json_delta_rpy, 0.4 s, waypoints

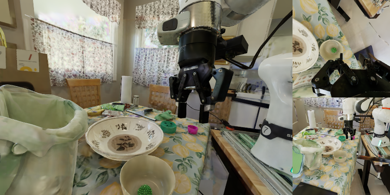R 370 203 241, -5 18 -98, -63 76 17, 53. Camera 436 462 326, 14 -97 -20, -98 -16 8

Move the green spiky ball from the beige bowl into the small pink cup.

{"arm": {"position": {"x": 70.4, "y": 2.8, "z": -127.4}, "rotation": {"roll": -4.8, "pitch": -7.0, "yaw": 30.9}}}
